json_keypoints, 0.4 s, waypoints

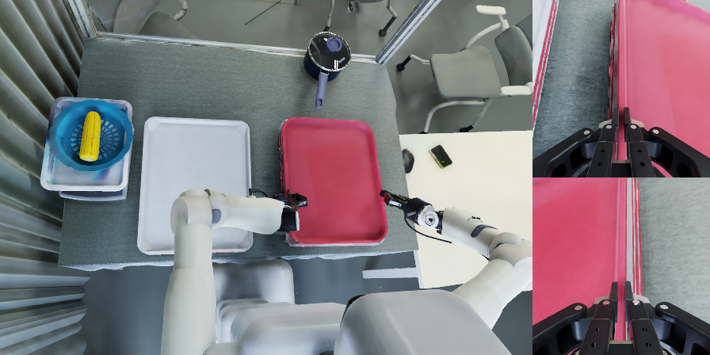R 402 -430 101, 58 28 -77, -1 -94 -34, 9. L 405 -86 101, 57 -29 -77, -1 -94 34, 9. Camera 151 201 1140, 28 -20 -94, -5 -98 19
{"right": {"points": [332.5, -463.0, 193.6, 402.0, -416.3, 106.5, 401.8, -443.7, 96.5]}, "left": {"points": [336.4, -51.5, 192.9, 404.9, -99.5, 105.6, 405.2, -72.1, 95.7]}}

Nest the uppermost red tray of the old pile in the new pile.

{"right": {"points": [331.5, -463.3, 178.7, 401.1, -421.1, 89.9, 400.9, -439.9, 83.1]}, "left": {"points": [334.8, -52.1, 178.6, 402.9, -95.8, 89.3, 403.1, -77.0, 82.5]}}
